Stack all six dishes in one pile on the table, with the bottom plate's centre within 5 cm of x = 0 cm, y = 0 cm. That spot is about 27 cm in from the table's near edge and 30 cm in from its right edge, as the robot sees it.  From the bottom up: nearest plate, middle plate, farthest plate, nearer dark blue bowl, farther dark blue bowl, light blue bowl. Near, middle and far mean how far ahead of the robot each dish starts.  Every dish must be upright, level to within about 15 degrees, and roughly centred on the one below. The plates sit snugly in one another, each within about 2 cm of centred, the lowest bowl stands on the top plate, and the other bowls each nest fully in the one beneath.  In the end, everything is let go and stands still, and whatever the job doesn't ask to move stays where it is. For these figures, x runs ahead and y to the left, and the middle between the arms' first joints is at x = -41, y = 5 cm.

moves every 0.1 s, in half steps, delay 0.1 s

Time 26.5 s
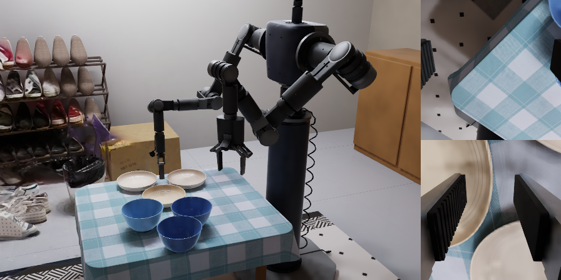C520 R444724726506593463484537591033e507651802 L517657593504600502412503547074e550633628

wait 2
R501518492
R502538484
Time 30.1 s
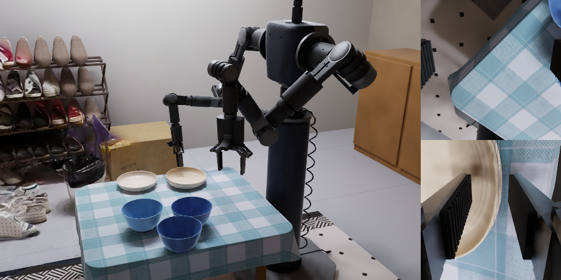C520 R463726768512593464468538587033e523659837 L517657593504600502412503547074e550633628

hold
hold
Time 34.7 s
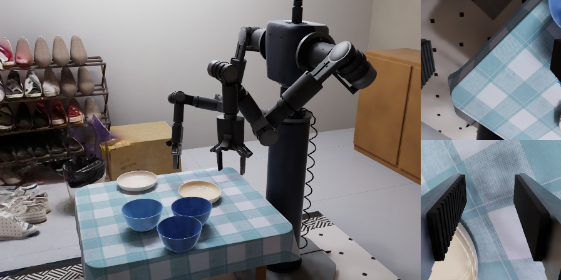C520 R454717746489593464524537589034e529663816 L517657593504600502412503547074e550633628

R405496562498570499500e497500484
R414508550500564500500
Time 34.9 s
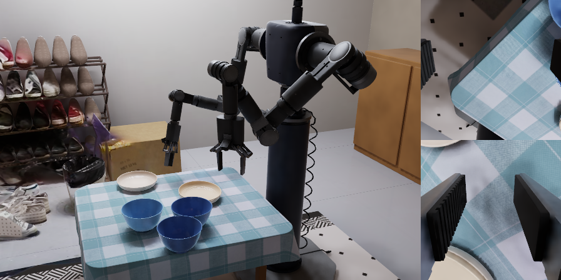C520 R446717752483593466542538582034e530663814 L517657593504600502412503547074e550633628

R429520532500558500500
R456528510500538500500
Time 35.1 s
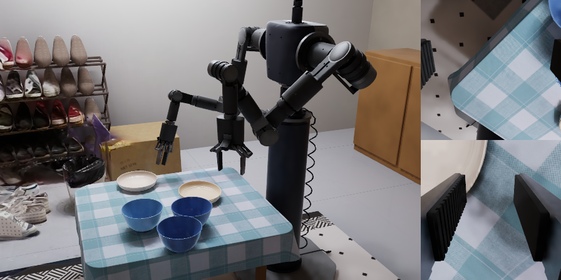C520 R437719757475593472561537570034e531663811 L517657593504600502412503547074e550633628

R479532493498522499500
R492520493498510499500
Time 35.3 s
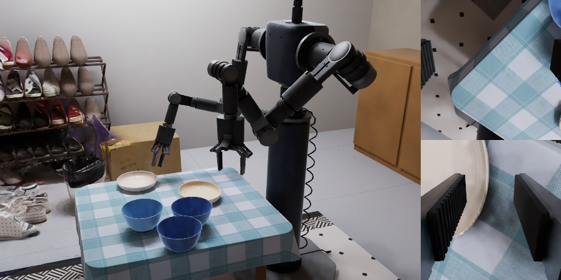C520 R433723758472593476569538562034e531663807 L517657593504600502412503547074e550633628

R502504494
hold
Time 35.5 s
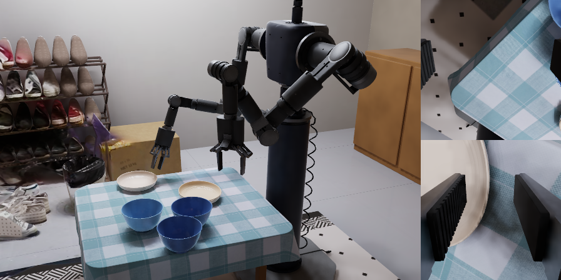C520 R433724757471593476571538559034e532663806 L517657593504600502412503547074e550633628

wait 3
R491520495
R483540488
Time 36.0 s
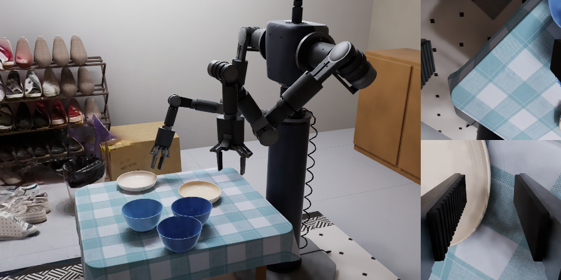C520 R432725757471593476571538559034e532663806 L517657593504600502412503547074e550633628

R488538487
R491532490
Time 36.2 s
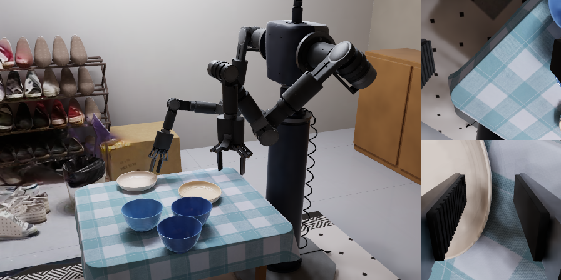C520 R430729756471593476571538559034e531663805 L517657593504600502412503547074e550633628

R495518496500500500466
R501506498500500500466
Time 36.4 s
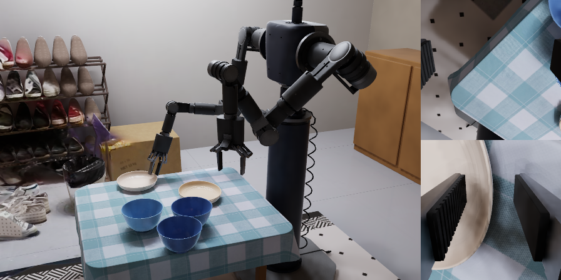C520 R430732756471593476571538559028e530662804 L517657593504600502412503547074e550633628

R501502498500500500478
hold
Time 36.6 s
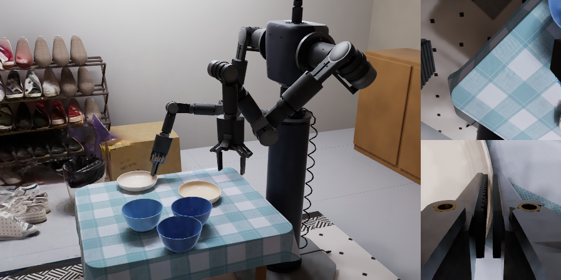C520 R429732755471593476571538559002e530662804 L517657593504600502412503547074e550633628

hold
hold
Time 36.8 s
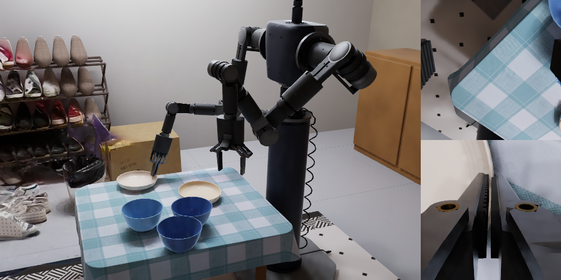C520 R429733755471593476571538559002e530662804 L517657593504600502412503547074e550633628

R500482500500496500500
R503462499500490500499
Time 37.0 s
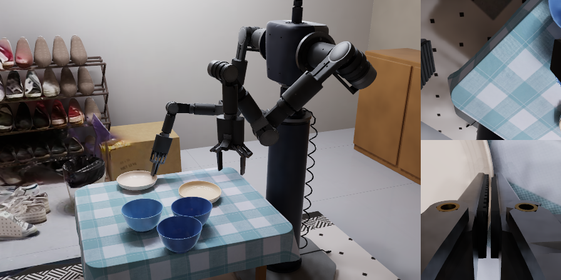C520 R430732755471593476571538560002e530662804 L517657593504600502412503547074e550633628

R522444487500468500499
R543436475502450501499
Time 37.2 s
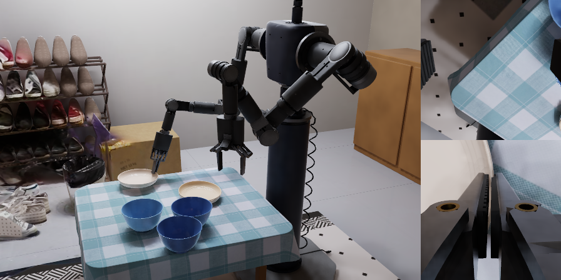C520 R433726753475593472564537568002e528662806 L517657593504600502412503547074e550633628

R568450465501442503499
R587464453499438502499
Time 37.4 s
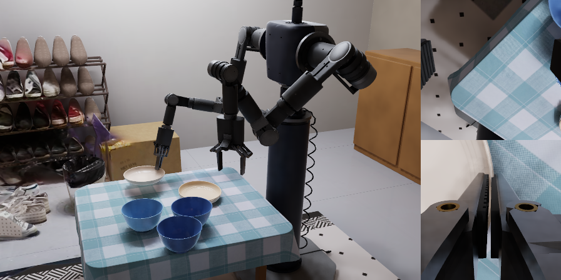C520 R438721750480593468551538577002e527662809 L517657593504600502412503547074e550633628

R601482449502438501499
R602492447502438501499
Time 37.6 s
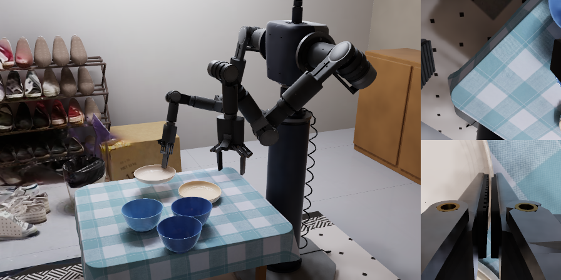C520 R450717743489593464526538589002e526662813 L517657593504600502412503547074e550633628

R603494444500440500499
R603492446500444500499
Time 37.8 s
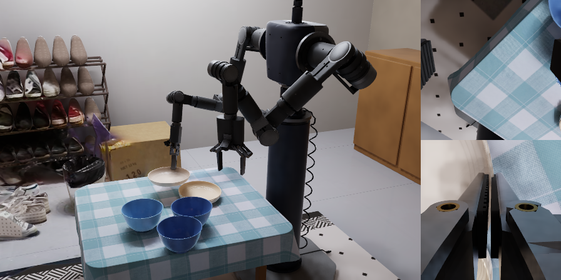C520 R459717738496593463510538592002e527662814 L517657593504600502412503547074e550633628

R595498449500452500499
R585502452500458500499e494496500
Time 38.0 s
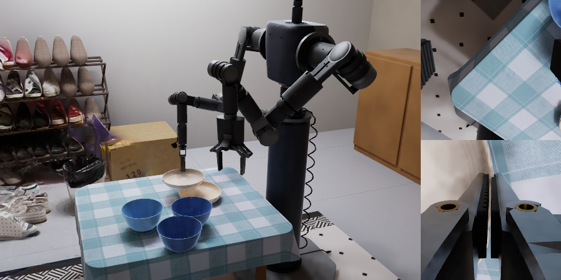C520 R473717732505593463487537592001e527662814 L517657593504600502412503547074e550633628

R559510466500466500499e487494502
R534520482500472500499
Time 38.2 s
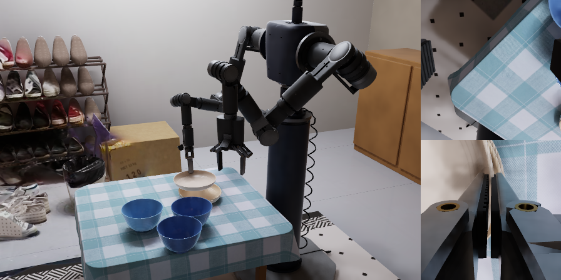C520 R481717727511593464474538589001e526661814 L517657593504600502412503547074e550633628

R513512494500486500499
hold
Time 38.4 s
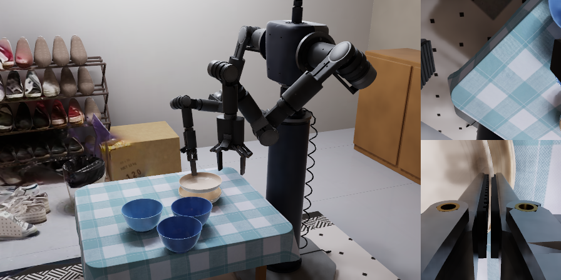C520 R482719727513593464469538587001e525661814 L517657593504600502412503547074e550633628

hold
hold
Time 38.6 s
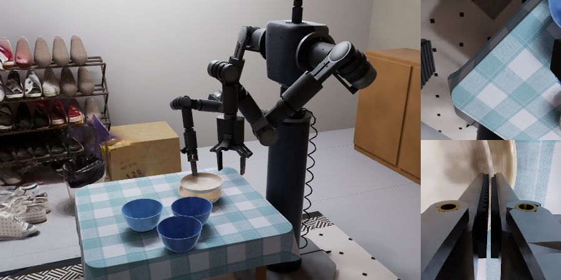C520 R482719726513593464468538587001e525661814 L517657593504600502412503547074e550633628

R498514499
R496528499
R499530502
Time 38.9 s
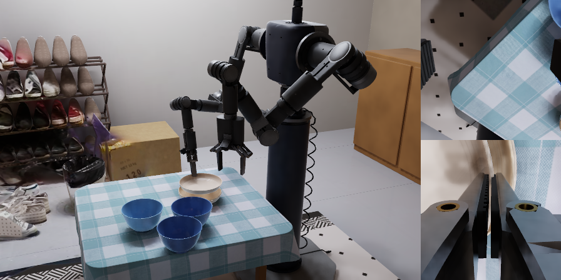C520 R481720726512592464469538587001e525661814 L517657593504600502412503547074e550633628

R501526503
R502516501501500498534
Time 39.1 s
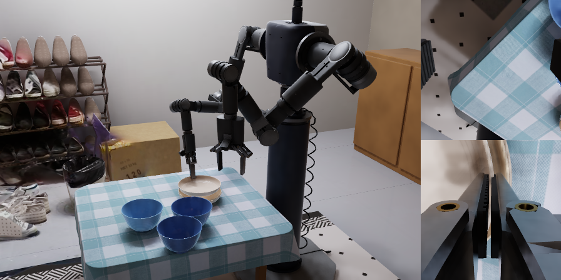C520 R480723726512592464469538587001e525661814 L517657593504600502412503547074e550633628

R502506501501500498534
R500500500500500500528
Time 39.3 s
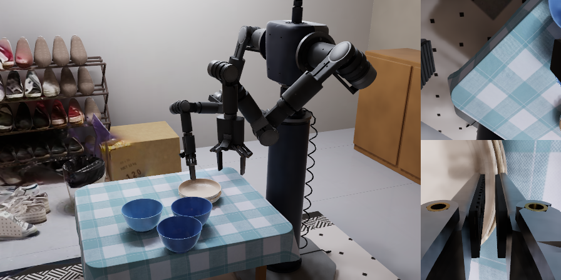C520 R480725726512593464469538587026e525661814 L517657593504600502412503547074e550633628

R500500500500500500509
hold
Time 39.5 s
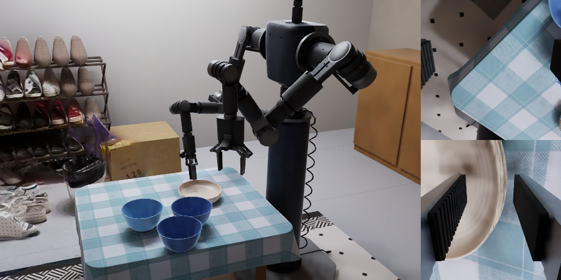C520 R480725726512593464469538587033e525661814 L517657593504600502412503547074e550633628

hold
R498482506 L493514512502502501461
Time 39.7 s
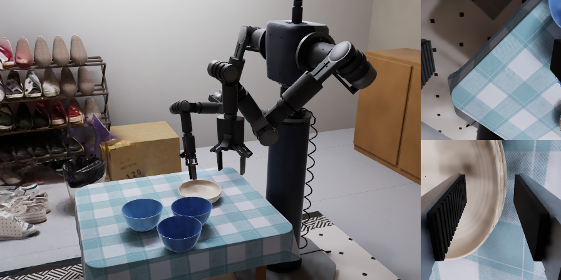C520 R480725726512593464469538587034e525661814 L517657593504600502412503547074e550633628

R495464513 L487530525501504503461
R481446536499500502540 L480554544502508505471
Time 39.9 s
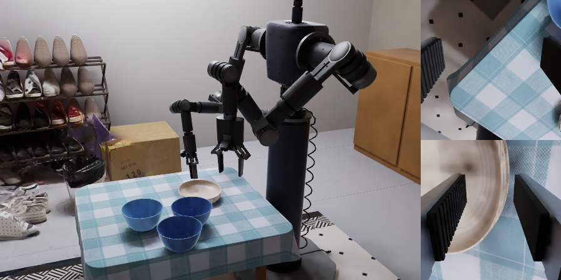C520 R482723727513593465469538587034e525661814 L516659594503600502412502548054e551634630

R468432554499500502540 L473572558506512506491
R448444579501500503530 L468584571510518508505e547550534
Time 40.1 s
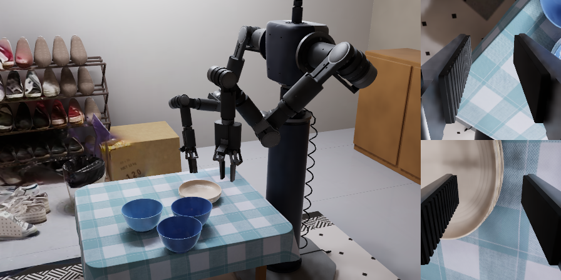C520 R480716731514592464468538587053e523660817 L513665598501600503414499551031e554638634

R436460596501500503512 L466590577509522510500e557554525
R435472598 L467594573509524512500
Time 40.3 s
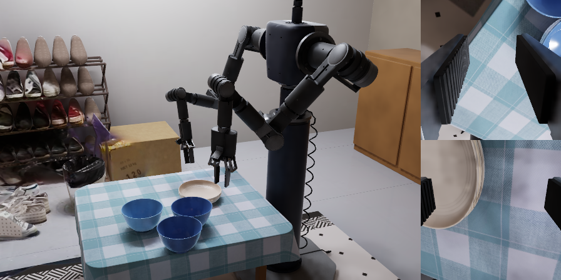C520 R475711740514592464468538587072e519659822 L508674606497600506418493557033e558643638

R440476591 L469594574510524512500
R454482568 L469594574509520510500e561544507
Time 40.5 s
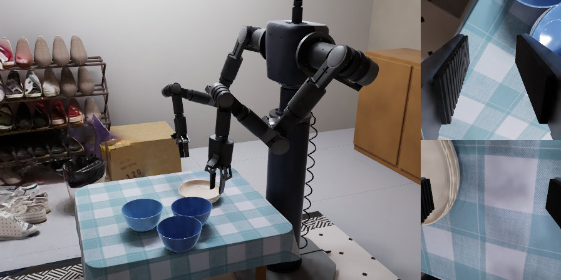C520 R469708749513592464468538587073e516657828 L504683613492599510423487563033e564648640

R467488550e476482538 L470596572507518509500e560542492
R482494525e484486526 L480594556506518506500
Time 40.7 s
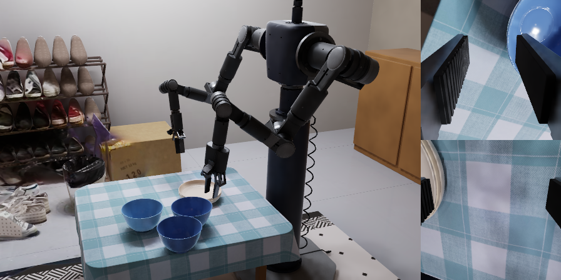C520 R464705757513592464468538587073e513655833 L498695624487598515431480569033e571653642

R491500512 L482588544506514506500
R499500502 L492566529505510504500e539522469
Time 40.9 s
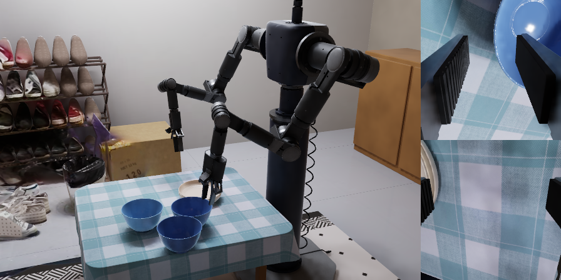C520 R462705758512593465468538587073e512654835 L496702628485597518434477572033e575655642

L499548515e532518454
L504528495
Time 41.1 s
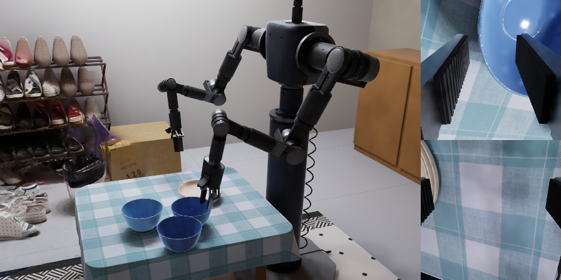C520 R462705758513593465468538587073e512654835 L495709631484597520437474573033e579657639

L503508497
hold
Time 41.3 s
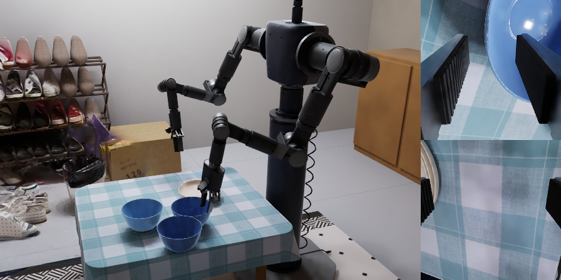C520 R462705758513593465468538587073e512654835 L495711631485597520437475574033e580658637

hold
L497520503
L492542504
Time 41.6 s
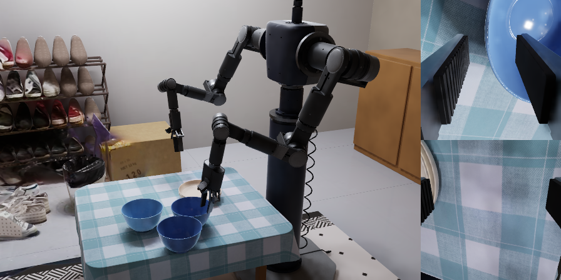C520 R462705758513593465468538587073e512654835 L495711631484597520437475574033e580658637

L497540503e515506463
L499532504e516506455
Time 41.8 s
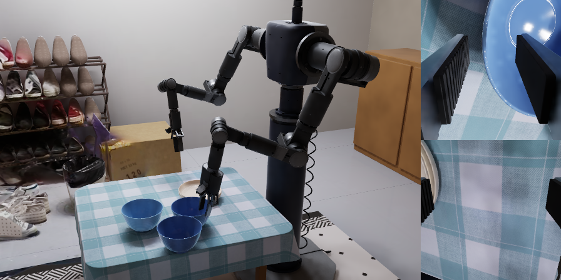C520 R462705758513593465468538587073e512654835 L494715632484597520437474573033e581658636

L501522496498502499467
L503510499498502499467
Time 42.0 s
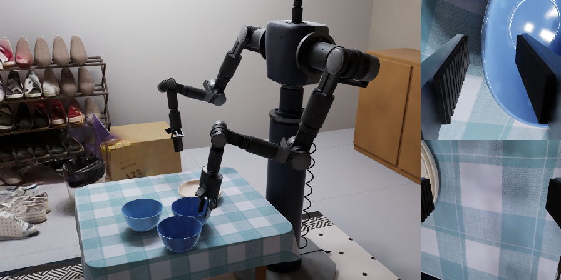C520 R462705758513593465468538587073e512654835 L493718632484597520437475574027e582659632

L502504501500502500479e505500481
Le503500480
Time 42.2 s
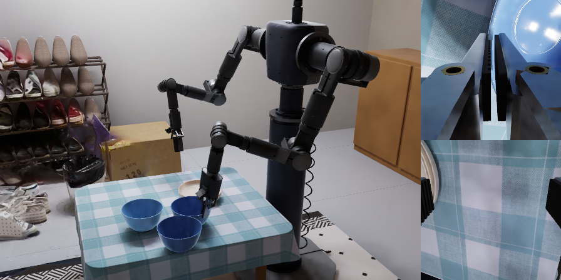C520 R462705758513593465468538587073e512654835 L493719633485597520438475574003e583659630

L502500494
hold
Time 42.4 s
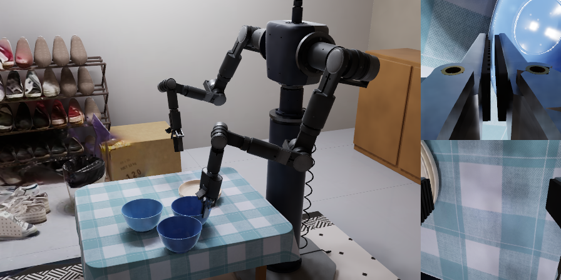C520 R462705758513593465468538587073e512654835 L494719632484597520438475574003e583659629

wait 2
L503486510
L506470519
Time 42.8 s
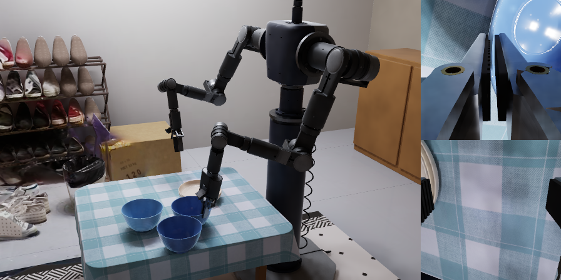C520 R462705758513593465468538587073e512654835 L494718632485597520438475574003e583659629

L506448543
L508434560e492498504
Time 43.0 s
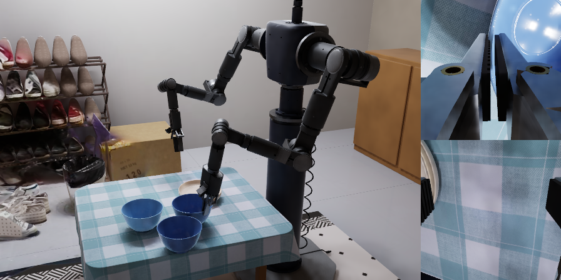C520 R462705758513593465468538587073e512654835 L495715634485597519437476574003e583659630

L511438587e493500508
L513448598
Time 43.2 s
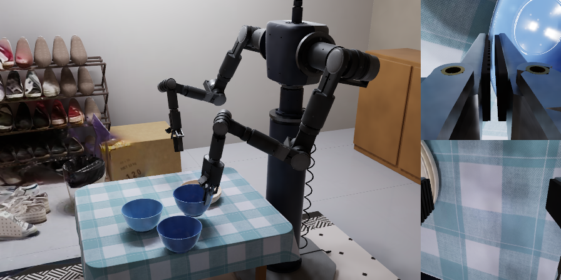C520 R462705758513593465468538587073e512654835 L496706644485597519437475574003e582659633

L515466612
L515478622e497502537
